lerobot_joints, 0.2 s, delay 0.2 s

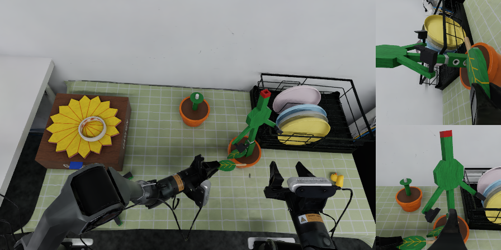R joints -5 14 -15 15 23 -15, 197 -295 330, 95 2 -30, 1 -100 -1, 58. L joints -59 125 -49 4 -61 65, 251 -150 164, 46 -86 -22, -40 2 -92, 6. Camera 5 -2 893, 47 -7 -88, -1 -100 8
{"right_j1.pos": -5.5, "right_j2.pos": 13.7, "right_j3.pos": -15.3, "right_j4.pos": 14.9, "right_j5.pos": 23.1, "right_j6.pos": -15.2, "right_grip.pos": 58, "left_j1.pos": -59.0, "left_j2.pos": 125.4, "left_j3.pos": -49.0, "left_j4.pos": 3.9, "left_j5.pos": -61.1, "left_j6.pos": 65.3, "left_grip.pos": 6}

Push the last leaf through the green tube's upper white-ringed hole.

{"right_j1.pos": -3.7, "right_j2.pos": 12.8, "right_j3.pos": -13.8, "right_j4.pos": 6.0, "right_j5.pos": 20.6, "right_j6.pos": -6.0, "right_grip.pos": 58, "left_j1.pos": -65.3, "left_j2.pos": 130.5, "left_j3.pos": -55.8, "left_j4.pos": -23.0, "left_j5.pos": -59.1, "left_j6.pos": 60.1, "left_grip.pos": 0}
